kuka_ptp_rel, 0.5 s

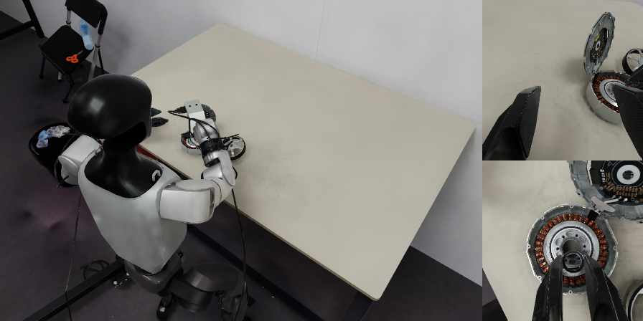R joints -57 2 31 22 31 68 2, 351 97 50, 42 52 -74, 76 -65 -2, 19. L joints -10 37 17 6 -28 29 -48, 347 223 92, 80 -54 -26, -52 -84 16, 61. Camera -327 -442 877, 59 33 -74, 48 -88 -1

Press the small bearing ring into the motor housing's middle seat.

R: PTP_REL {A1 0.52, A2 0.90, A3 1.97, A4 4.26, A5 -1.33, A6 -4.47, A7 1.22}
R: GRIP(0.0)
L: GRIP(60.1)
